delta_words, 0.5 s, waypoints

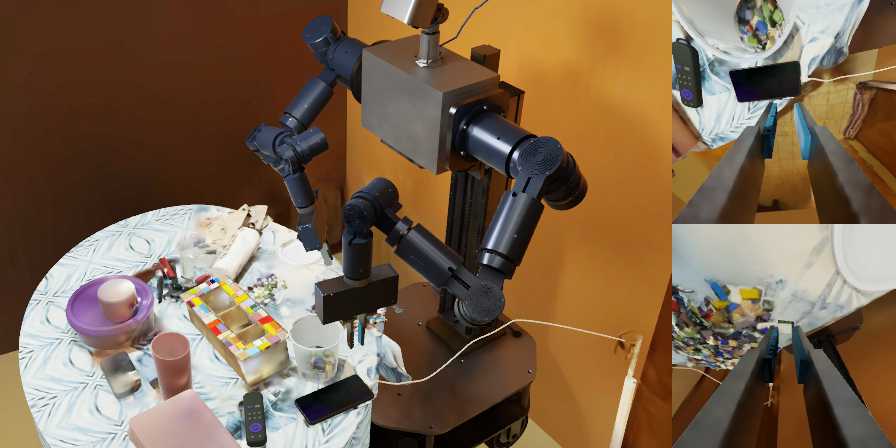R -20 1221 1629, 31 95 -3, 8 1 100, 13. L 40 1116 1212, 0 100 0, 92 0 40, 17. Camera 1279, 0 56 83, 100 0 0

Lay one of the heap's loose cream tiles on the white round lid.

R left 75 down 9 away 101 tipaway 0 close 6 L tipaway 0 close 1
